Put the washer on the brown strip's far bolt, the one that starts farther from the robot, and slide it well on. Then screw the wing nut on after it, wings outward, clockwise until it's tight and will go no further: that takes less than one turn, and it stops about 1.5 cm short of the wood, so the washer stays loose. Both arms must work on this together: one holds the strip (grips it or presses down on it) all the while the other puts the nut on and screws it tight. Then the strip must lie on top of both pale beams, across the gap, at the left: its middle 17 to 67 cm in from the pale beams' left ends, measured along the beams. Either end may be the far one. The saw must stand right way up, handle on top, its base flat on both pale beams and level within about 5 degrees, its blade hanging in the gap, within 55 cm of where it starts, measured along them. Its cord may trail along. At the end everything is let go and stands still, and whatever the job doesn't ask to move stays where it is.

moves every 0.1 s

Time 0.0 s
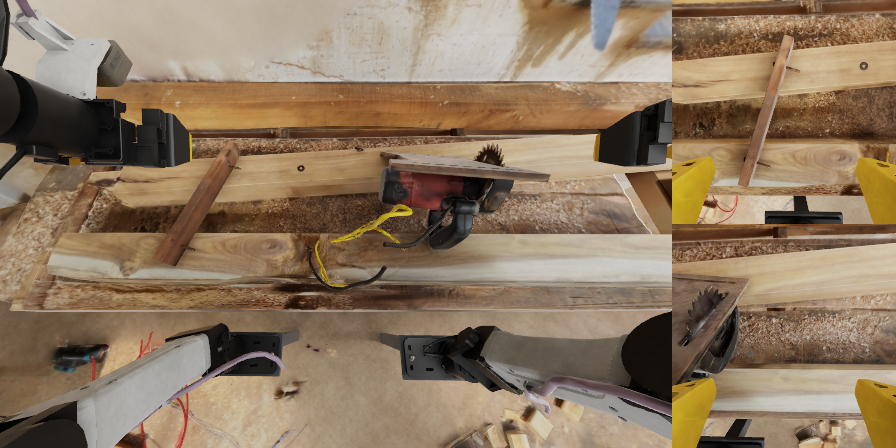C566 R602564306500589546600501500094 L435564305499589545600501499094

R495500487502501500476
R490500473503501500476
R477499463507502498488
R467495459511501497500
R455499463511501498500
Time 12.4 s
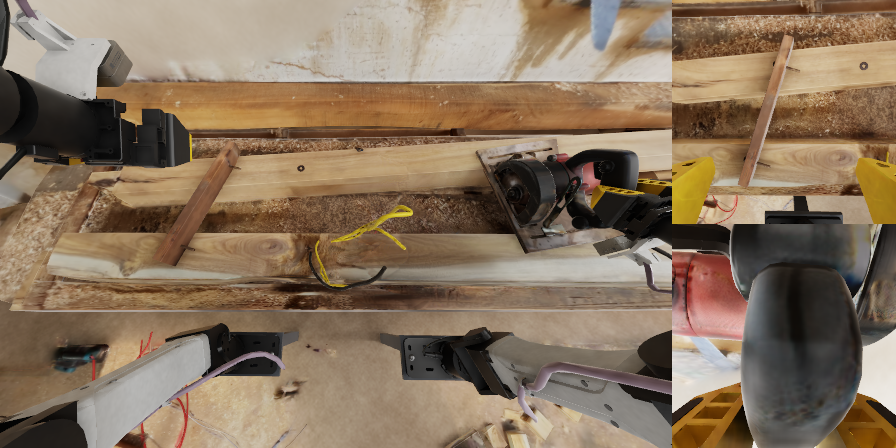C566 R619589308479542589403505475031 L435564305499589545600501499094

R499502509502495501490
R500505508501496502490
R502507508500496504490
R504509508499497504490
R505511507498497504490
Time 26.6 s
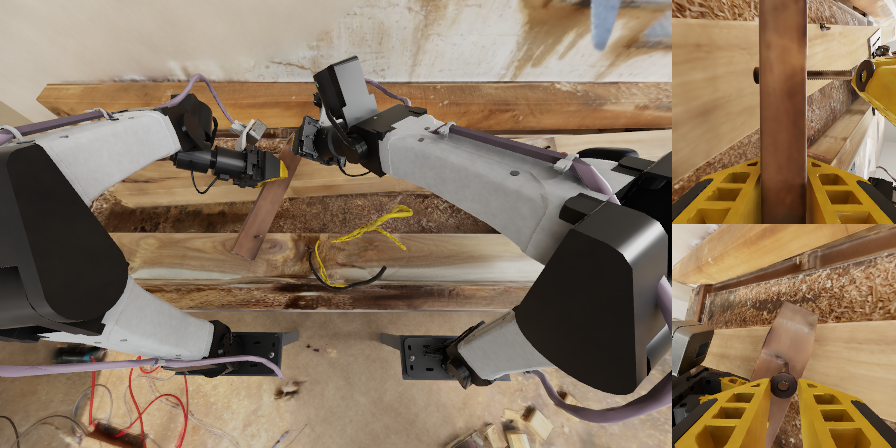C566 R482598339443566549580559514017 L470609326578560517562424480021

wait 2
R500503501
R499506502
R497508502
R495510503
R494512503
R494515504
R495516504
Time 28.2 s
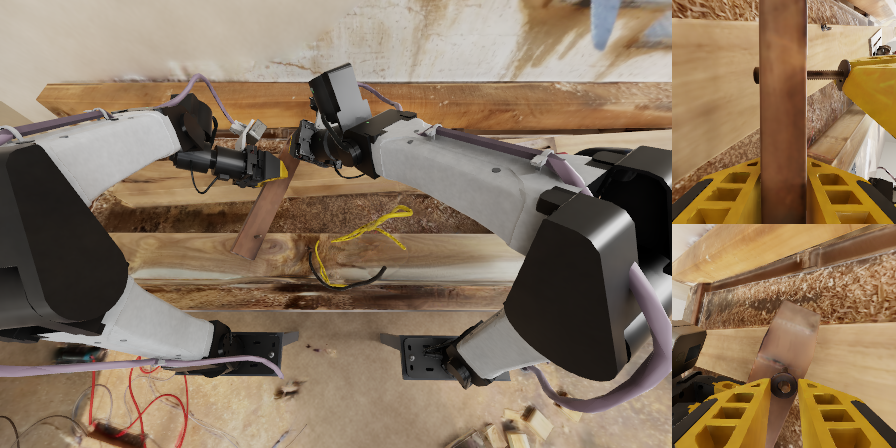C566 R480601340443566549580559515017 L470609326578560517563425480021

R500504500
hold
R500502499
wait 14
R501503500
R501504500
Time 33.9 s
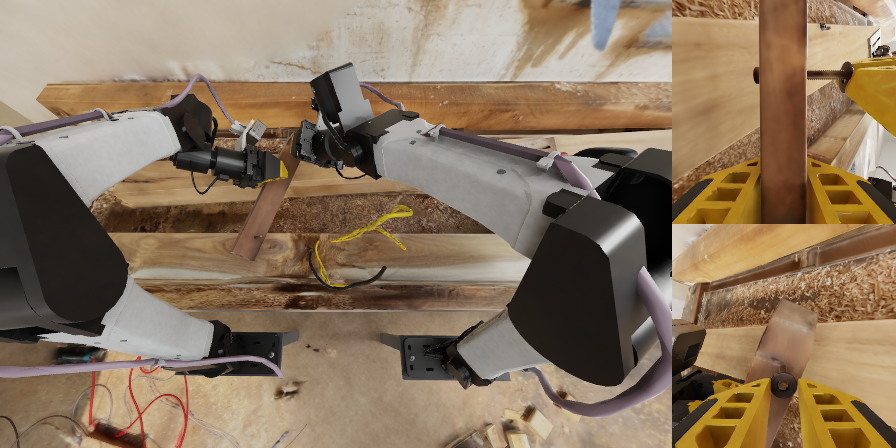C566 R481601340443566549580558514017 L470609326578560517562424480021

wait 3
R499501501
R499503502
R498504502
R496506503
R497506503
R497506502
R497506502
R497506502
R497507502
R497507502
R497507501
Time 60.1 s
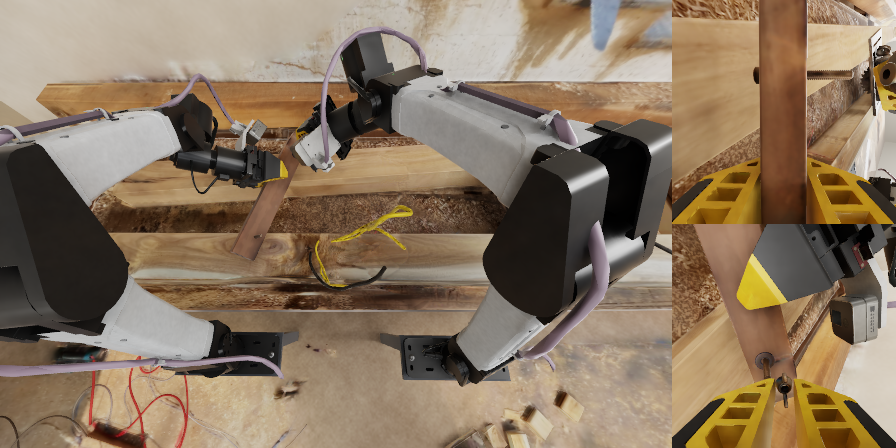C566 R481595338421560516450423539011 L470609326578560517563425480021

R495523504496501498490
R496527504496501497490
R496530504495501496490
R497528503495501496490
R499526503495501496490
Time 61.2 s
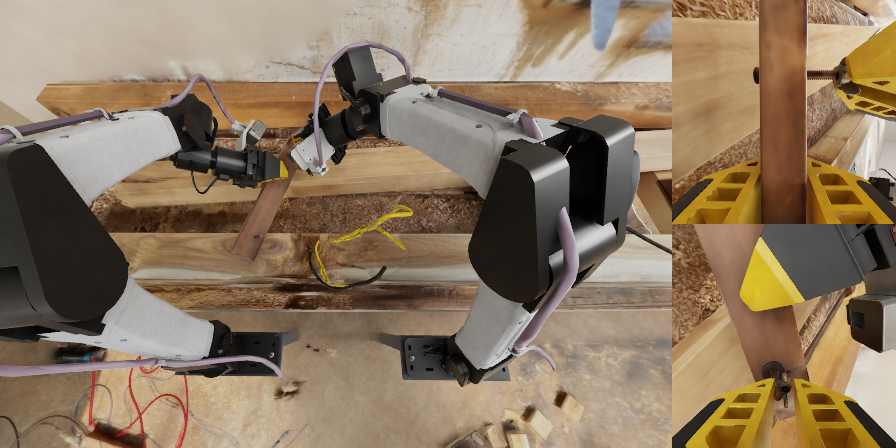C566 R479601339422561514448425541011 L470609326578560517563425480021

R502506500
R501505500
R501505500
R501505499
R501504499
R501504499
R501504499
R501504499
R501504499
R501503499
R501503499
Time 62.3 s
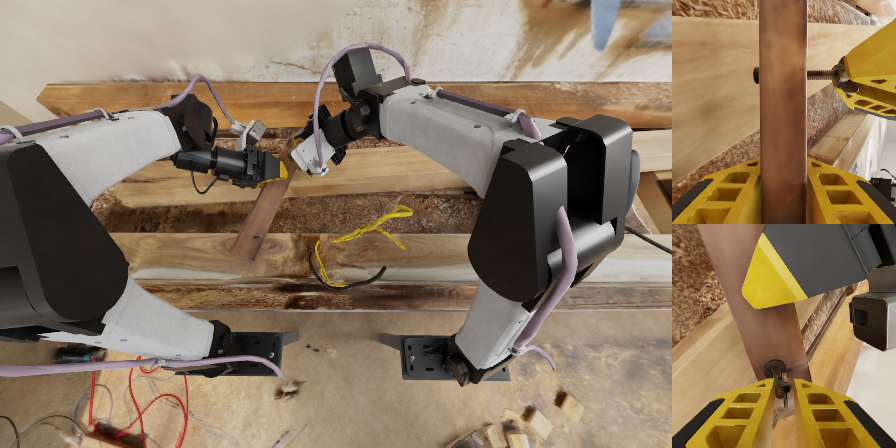C566 R479602339423562515448425541011 L470609326577561517563425480021

R501502499
hold
hold
hold
hold
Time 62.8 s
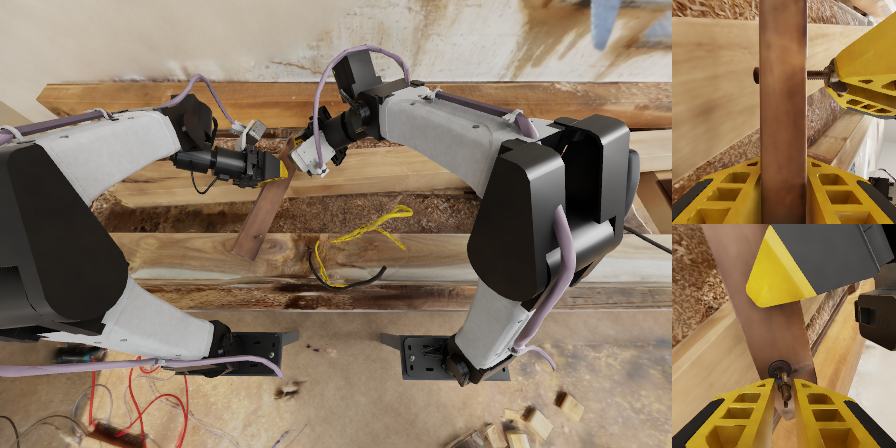C566 R479603339423562515448426542011 L470609326578560517562424480021

hold
hold
R499501500498502501490
R498503500495505502490
R498503500488514504490
R499501500481523506490
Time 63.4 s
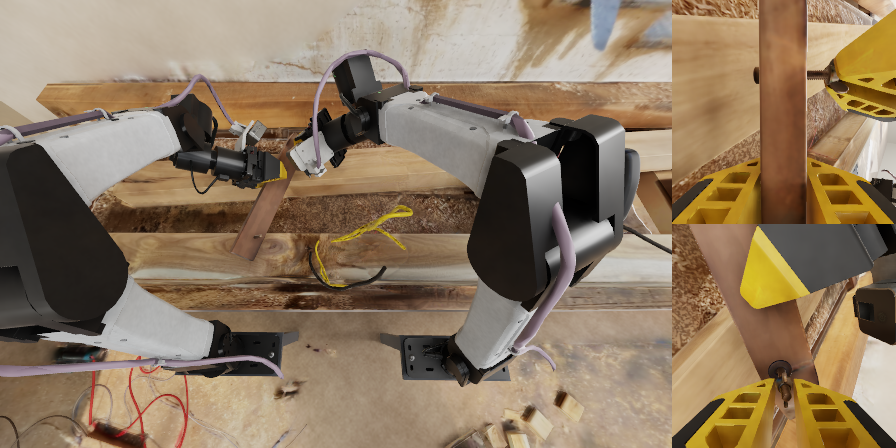C566 R478604339422560516454427550011 L470610326577562517564426481021

R500499500474532508490 L501498500
R500496500469538508490 L503496501501501497490
R501496500466542508490 L503495501501501497490
R501496501465544509490 L503495501
R501496501464545510490 L503496501
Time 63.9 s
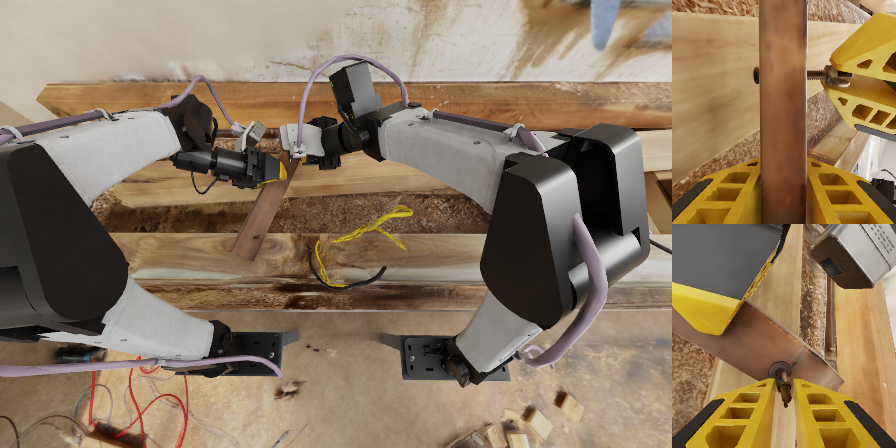C566 R478604340425560528493451587011 L470610326577562517564426481021

R501497502464546510490 L502496501
R501497502465546510490 L501497501
R502497502465546510490 L501497501
R502497501465546510490 L502498501
R502497502465547510490 L502498501
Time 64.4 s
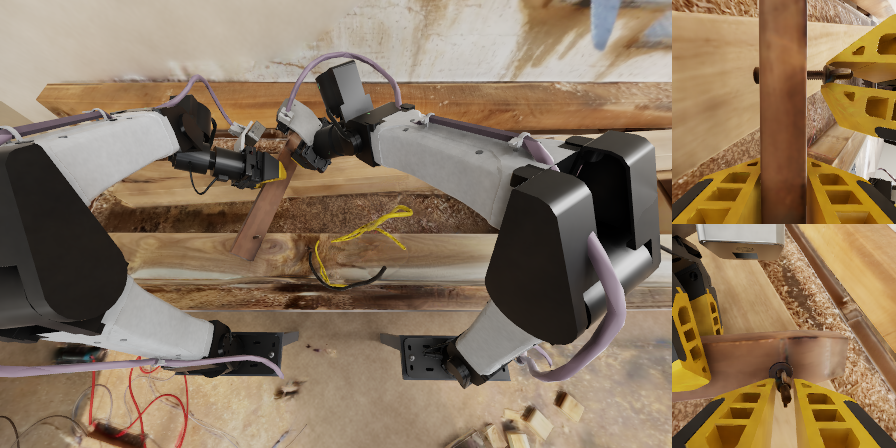C566 R478604340435566537545495589011 L470609326578561517563425481021

R502497504466547511490 L502498502
R502497504467547511490 L501499502
R501499504467546511490
R500501505466546511490 L499501502
R500500500500500500490 L498502502
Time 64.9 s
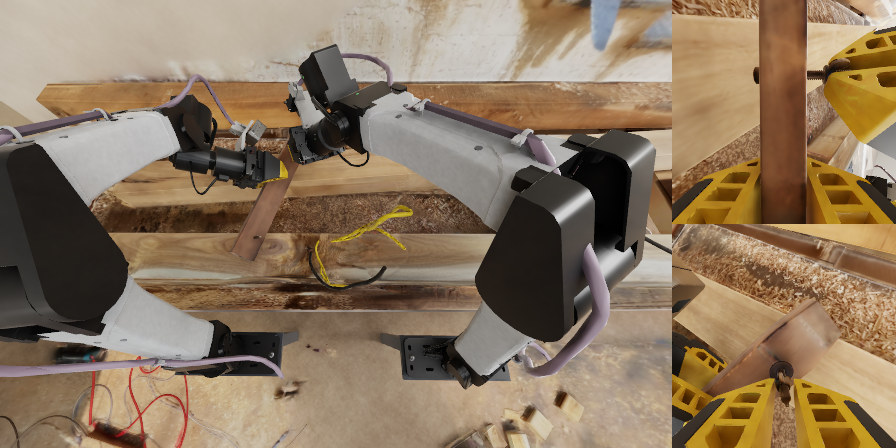C566 R479603340446575538580531552011 L470608326579559517561424480021

R500500500500500500490 L498502502
R501501499502497498490 L499502501
R502499499 L500500501
R502498500
R502497500500500498514
R503497499500500498509
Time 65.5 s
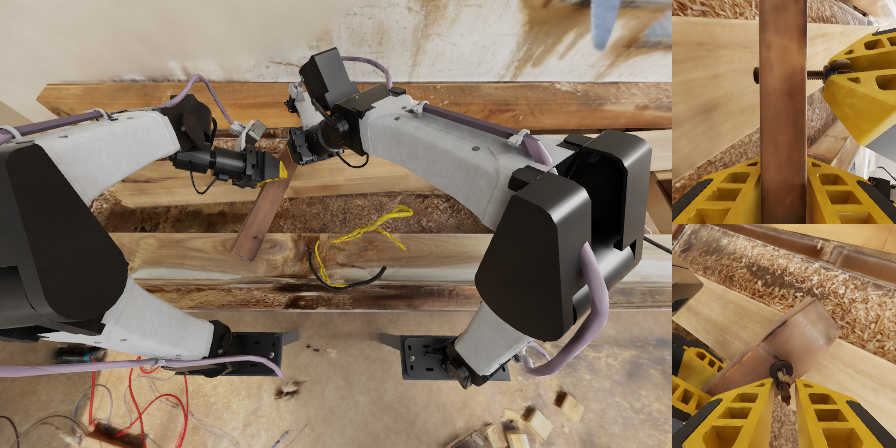C566 R479604339446576537579530553017 L471608326579559517561424479021

R503495500501500499522
R500489505504500501514 L496507498498499503490
R506482502503500501508 L495509498497499504490
R511475500503500501500 L495509498498499504490
R515467499504499501500 L493509498498498505490
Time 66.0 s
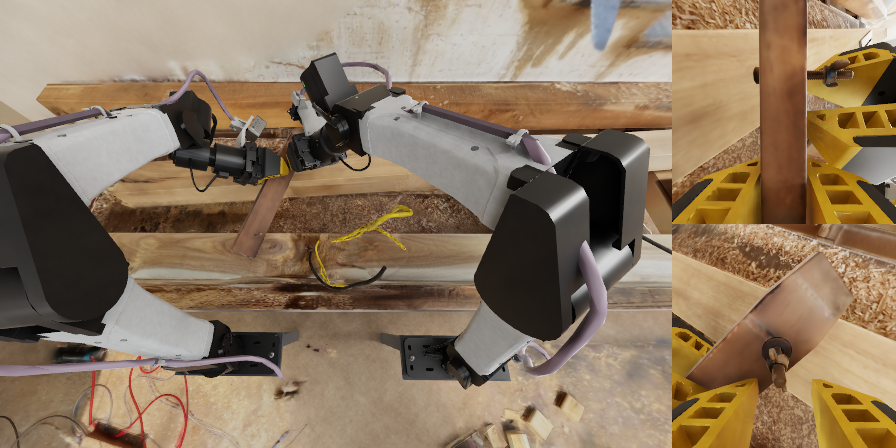C566 R481606337449580532580531551035 L471607327580558517560423478021

R520457501507499503500 L492508497498498506490
R525447504509499504508 L484504496499497511490
R528444503510499504508 L477501494501495515490
R531446504509498504511 L470497494504494521490
R531448504509498504507 L463494494506493525490
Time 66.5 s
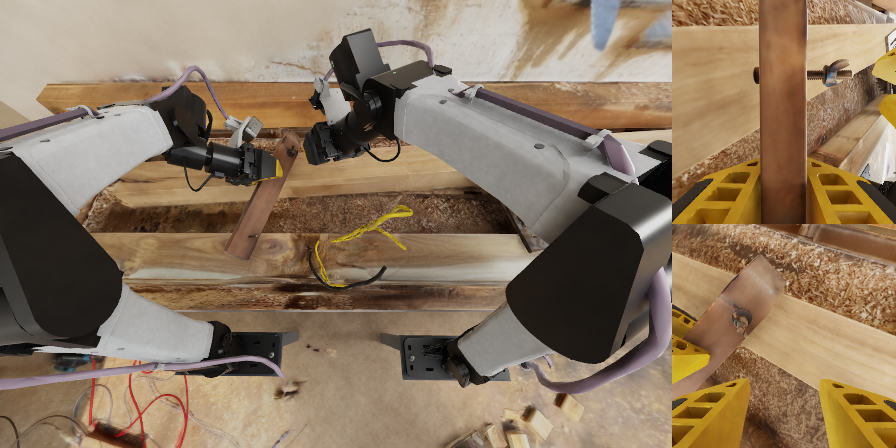C566 R493599336450581532582531549047 L466607326570569521572434479021

R520454505510497504500 L461498493505491527490
R507459505511497504500 L461504493504491529490
R499464504510496504500 L464510492503490529490
R499467503509497504500 L466513493503489530490
R499467504509498504500 L470515493503489530490
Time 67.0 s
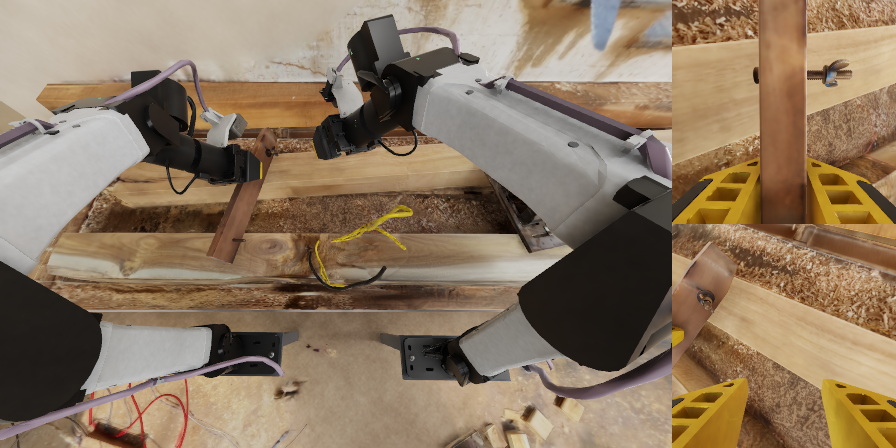C566 R497595336449580532581531550049 L455606325542584533591462482021

R499468504509498503500 L474515493502489530490
R500472504508499503500 L478516494502489528490
R501481503505499502500 L479516495502489527490
R501494501 L480516495502490524490
R501501501 L481514495502490521490
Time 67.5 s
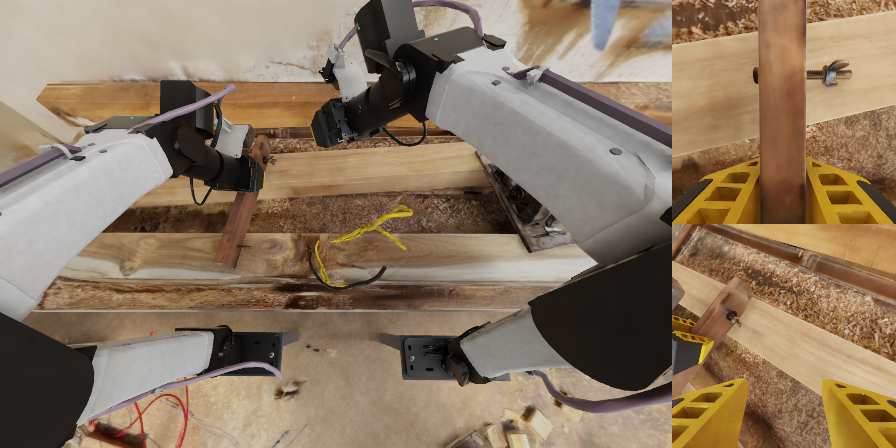C566 R497587337446575538579530554049 L453611324515591539599489487021

R500504500 L482512496501492515490
R500503500 L484510496501493511490
R500503500 L486510497501495508490
R500503500 L489510497500496507490
R500503500 L491508496500497506490
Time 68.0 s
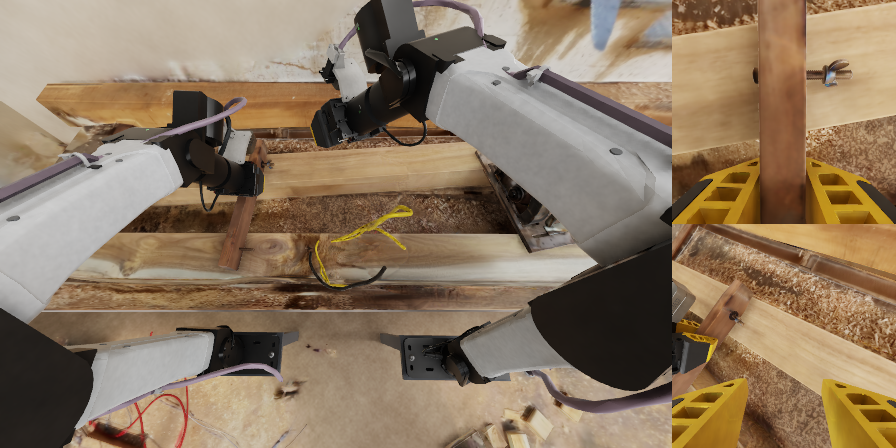C566 R497587337446575538579530554049 L451614324508591540599496490021

R500503500 L491506496500497505490
R500503500 L491506496499497505490
R500503500 L491504496500497505490
R500503500 L491504497500497505490
R500503500 L491504497500497505490
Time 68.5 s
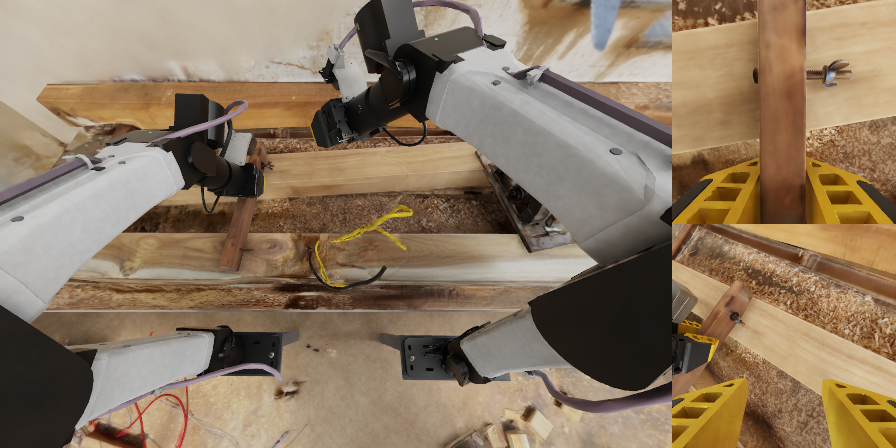C566 R497587337446575538579530554049 L451615323506592540600497491021

R500503500 L492502497500498505490
R500503500 L494501498500498503490
R500503500 L496501499
R500502500 L499500499
R500503500
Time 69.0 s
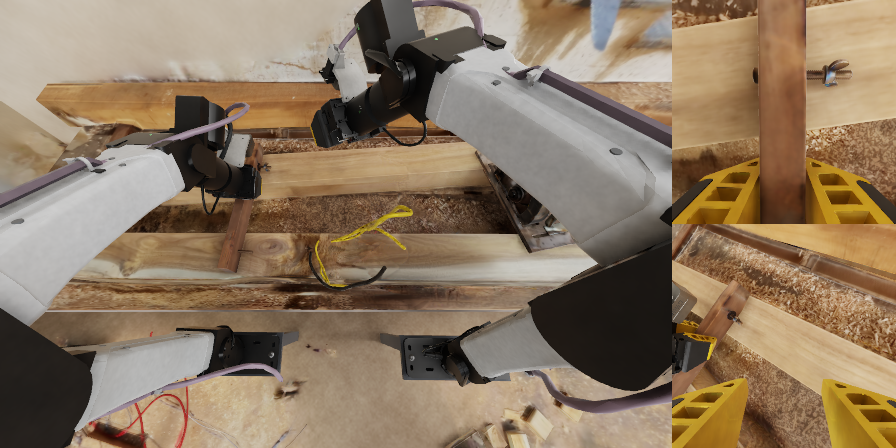C566 R497587337446575538579530554049 L449616323503592540600500493021

R500502500
R500502500
R500502500
R500502500
R500502500
R500502500
R500502500
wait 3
L500500500500500500530
L500500500500500500530
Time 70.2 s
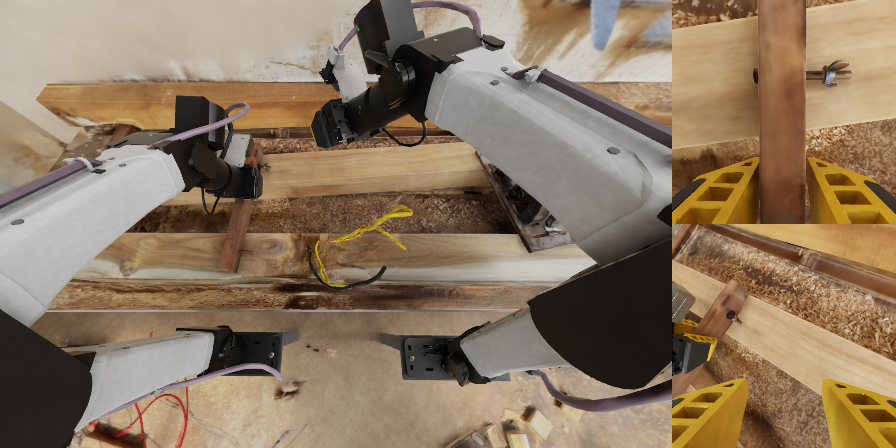C566 R497587337446576537579530554049 L449615323502591540600500493038

L500500500500500500523
L500502500
L500503500
L500503500
L500503500
L500491494
L499480489
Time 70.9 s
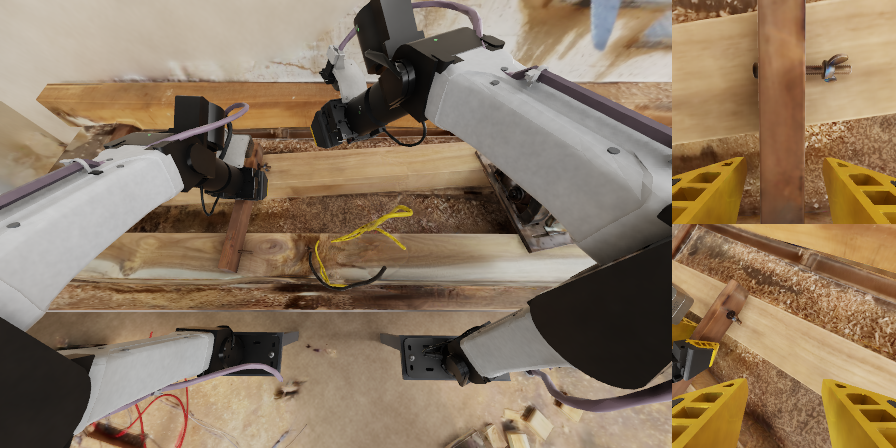C566 R497587337446576537579530554049 L449615322502592539600500493050

L499467488
L499457493505500500500
L499454496506500500500
L499456494505500500500
L499468499504500500500
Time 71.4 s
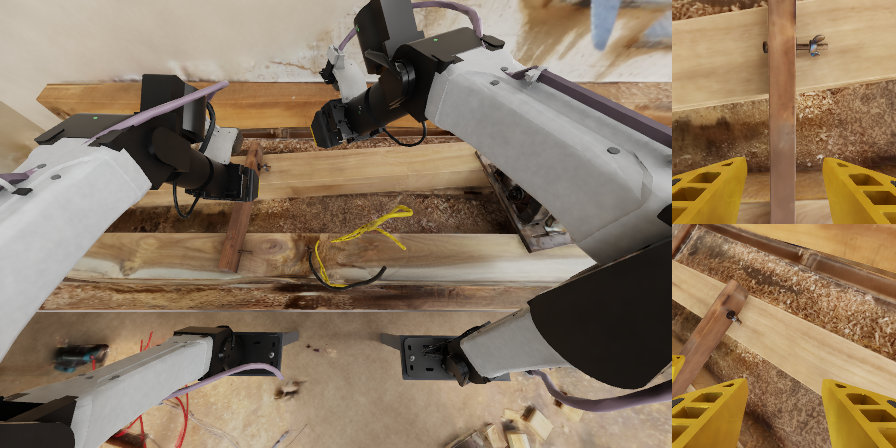C566 R497587337446576537579530554049 L449602314502593537600500493050

L499480503504501500500
L499489504
L499492503
L499492504
L499492504
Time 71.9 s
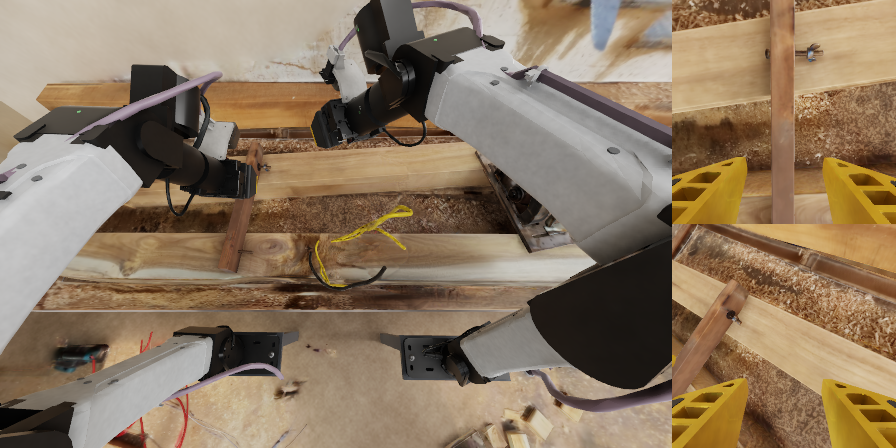C566 R497587337446576537579530554049 L449600314502592539600500493050

L499493503
L500496502
L500498501
hold
hold
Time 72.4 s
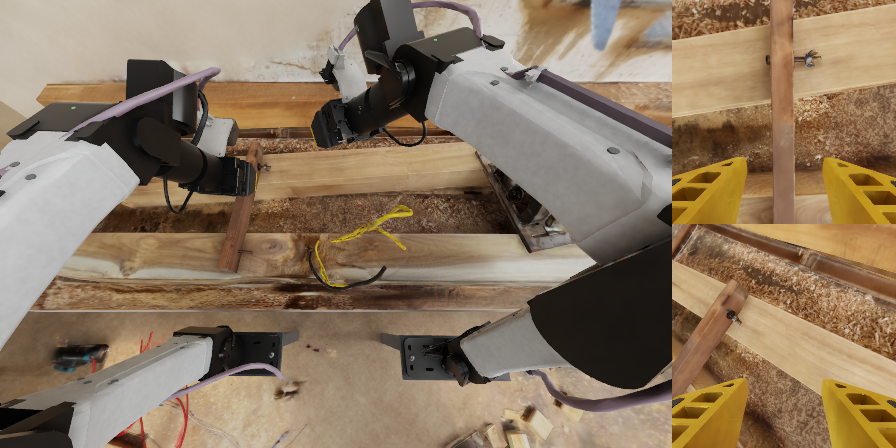C566 R497587337446576537579530554049 L449599315502592540600501492050

hold
hold
hold
hold
hold
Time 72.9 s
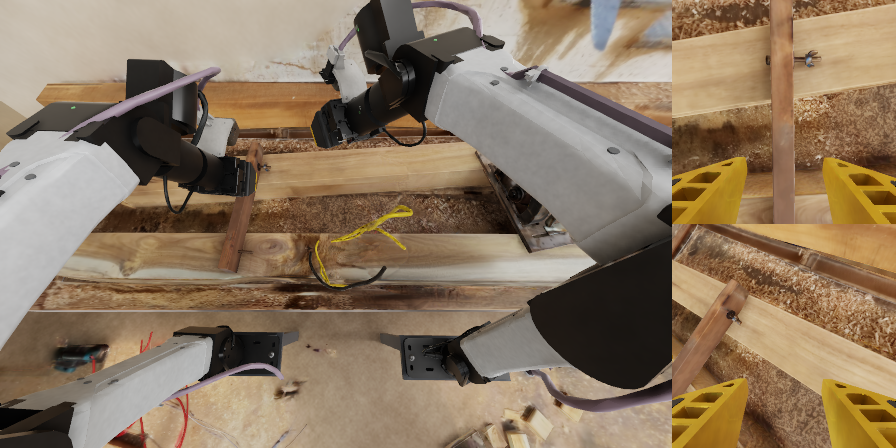C566 R497587337446576537579530554049 L449599315502592540600501492050

hold
hold
hold
hold
hold
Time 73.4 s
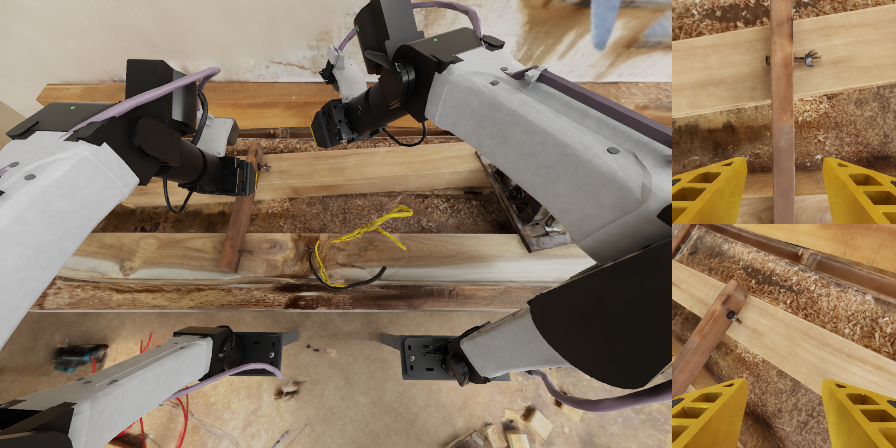C566 R497587337446576537579530554049 L449599315502592540600501492050

hold
hold
hold
hold
hold
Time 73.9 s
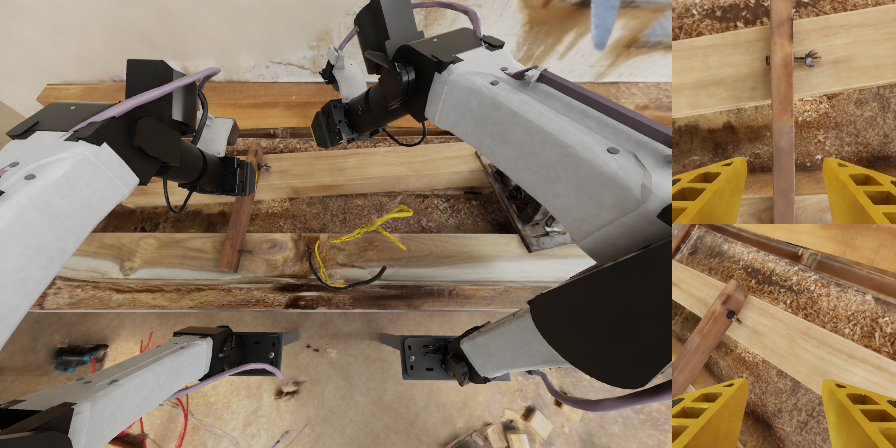C566 R497587337446576537579530554049 L449599315502592540600501492050

done
